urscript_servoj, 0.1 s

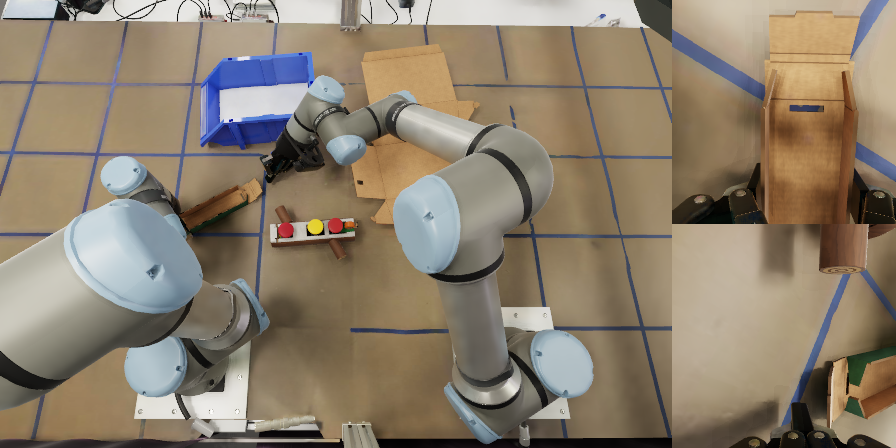R joints 118 -46 85 -128 -52 177, 465 222 27, -32 53 -78, -40 67 62, 0. L joints -55 -90 -147 -32 90 -87, 333 445 12, 0 0 -100, 85 53 0, 56. Camera 28 52 959, 31 -1 -95, 0 -100 1
servoj([2.0666, -0.8004, 1.4877, -2.2373, -0.9112, 3.0921]) # right
rq_move(254) # right
servoj([-0.9587, -1.5763, -2.5646, -0.5565, 1.5746, -1.5124]) # left
rq_move(92) # left

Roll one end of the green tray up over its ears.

servoj([2.0744, -0.7948, 1.4852, -2.2466, -0.9100, 3.1018]) # right
rq_move(255) # right
